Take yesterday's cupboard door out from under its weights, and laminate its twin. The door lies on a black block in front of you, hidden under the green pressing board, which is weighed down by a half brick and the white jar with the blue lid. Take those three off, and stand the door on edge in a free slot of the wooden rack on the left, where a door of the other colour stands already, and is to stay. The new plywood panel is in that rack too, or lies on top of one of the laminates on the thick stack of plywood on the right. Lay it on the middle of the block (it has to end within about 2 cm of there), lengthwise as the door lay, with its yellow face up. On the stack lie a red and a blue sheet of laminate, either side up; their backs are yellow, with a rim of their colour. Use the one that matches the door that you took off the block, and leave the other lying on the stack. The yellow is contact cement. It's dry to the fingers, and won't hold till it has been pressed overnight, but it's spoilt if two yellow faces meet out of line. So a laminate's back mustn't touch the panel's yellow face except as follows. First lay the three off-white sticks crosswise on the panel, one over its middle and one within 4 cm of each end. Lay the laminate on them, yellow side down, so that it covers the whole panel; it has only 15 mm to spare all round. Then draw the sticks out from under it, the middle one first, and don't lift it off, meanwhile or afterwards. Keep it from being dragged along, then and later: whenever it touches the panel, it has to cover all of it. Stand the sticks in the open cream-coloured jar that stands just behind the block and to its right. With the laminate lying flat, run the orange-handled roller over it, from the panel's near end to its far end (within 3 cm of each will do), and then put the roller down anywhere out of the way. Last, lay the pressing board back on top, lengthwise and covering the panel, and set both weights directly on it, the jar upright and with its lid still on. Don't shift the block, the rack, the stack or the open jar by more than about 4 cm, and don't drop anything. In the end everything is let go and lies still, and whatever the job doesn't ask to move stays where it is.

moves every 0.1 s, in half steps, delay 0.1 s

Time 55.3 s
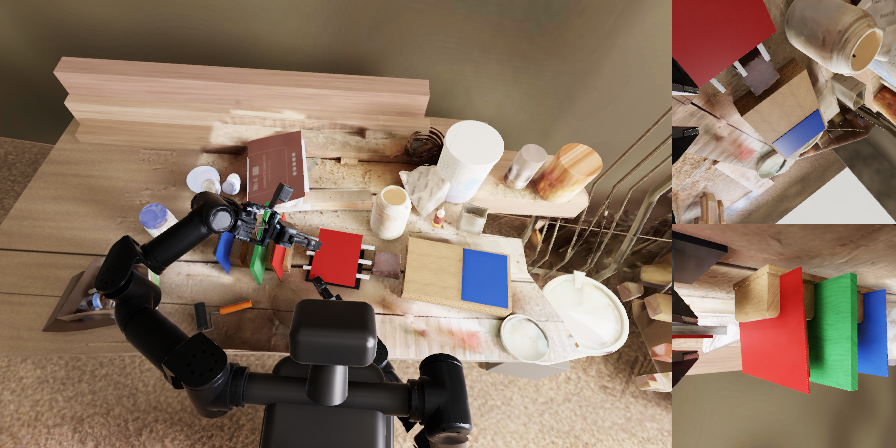C561 R486801368446499584501400499020e565778252 L489755375583555496538438431025e384720327

hold
R514500479 L509524485495488494500
R528500459 L515548468491478489500
R551496445480498502500 L518590440480466480500
R569490441462498504500 L523614427475456472500
R587470460448496503500 L516636414467454465500
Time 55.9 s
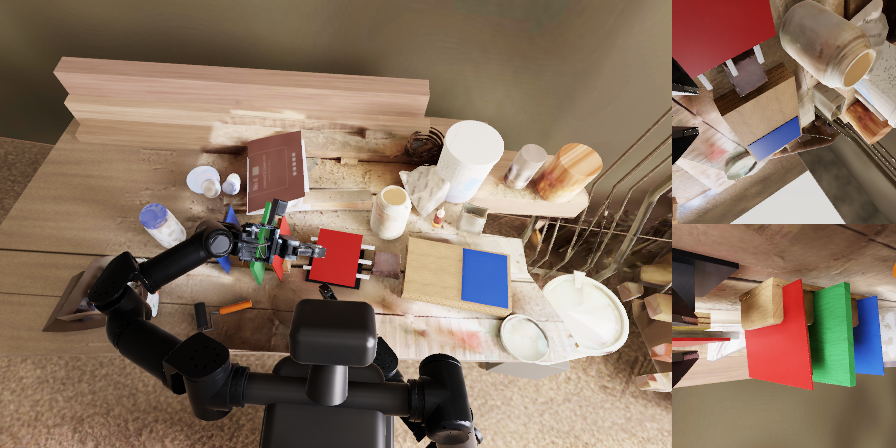C561 R496800359445509583502401513020e574774247 L493767370589542515543428446025e380728316

R598466477434496504500e597452481 L512636416466452459500
R601456509436498506515e580468515 L503630429464452455500
R595462527436500504515 L498622438463454449500e521594426
R589466554436504504510 L495604464463458449500e534594436
R583468569438504506500 L493588485463462449500
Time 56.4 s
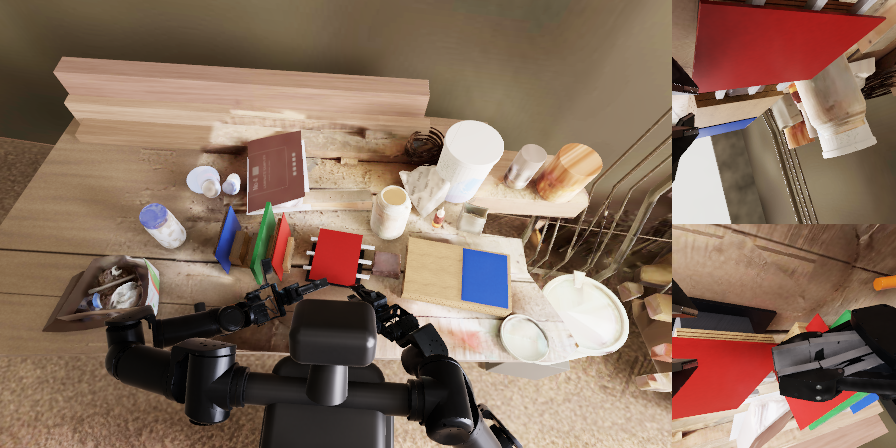C561 R519797358442557558506432573034e588769252 L494794358588510546519403486025e379745299

R572472586440508508500 L505552508475472464500
R565482596438510508500 L516530517484482477500
R548490600441510510500 L513506515495492488500
R538496601443510509500 L504504504
R515498573457506508500
